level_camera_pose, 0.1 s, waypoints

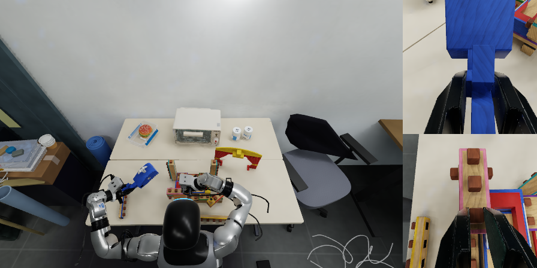R -86 886 363, -71 71 0, 0 0 100, 13. L -337 869 368, 64 51 57, 66 0 -75, 20. Camera 1030, 0 78 63, 100 -1 0
R478722341429571500500500600013 L416717342564551557566500425020

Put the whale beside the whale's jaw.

R479723341429571500500500600000 L426715343582541541545500411005
